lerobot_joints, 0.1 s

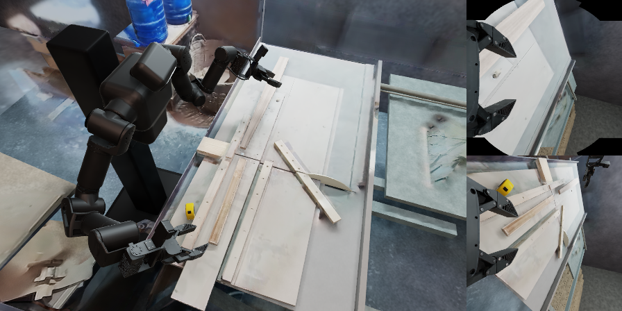R joints 12 -38 -43 -117 -10 38 90, 388 -393 163, 48 70 -53, 82 -57 -2, 72. L joints -9 13 50 -134 66 89 45, 427 529 151, 74 42 -53, 56 -82 14, 94. Camera 616 -721 1112, -20 58 -79, 94 33 0
{"right_j1.pos": 12.3, "right_j2.pos": -37.9, "right_j3.pos": -42.9, "right_j4.pos": -116.8, "right_j5.pos": -9.5, "right_j6.pos": 38.2, "right_j7.pos": 90.3, "right_grip.pos": 67, "left_j1.pos": -9.2, "left_j2.pos": 12.8, "left_j3.pos": 50.1, "left_j4.pos": -133.7, "left_j5.pos": 66.3, "left_j6.pos": 89.2, "left_j7.pos": 45.0, "left_grip.pos": 87}

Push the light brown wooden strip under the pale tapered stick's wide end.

{"right_j1.pos": 8.0, "right_j2.pos": -41.5, "right_j3.pos": -34.6, "right_j4.pos": -105.2, "right_j5.pos": -11.8, "right_j6.pos": 25.2, "right_j7.pos": 94.6, "right_grip.pos": 67, "left_j1.pos": -17.2, "left_j2.pos": 12.6, "left_j3.pos": 52.0, "left_j4.pos": -122.9, "left_j5.pos": 69.0, "left_j6.pos": 87.9, "left_j7.pos": 62.2, "left_grip.pos": 87}
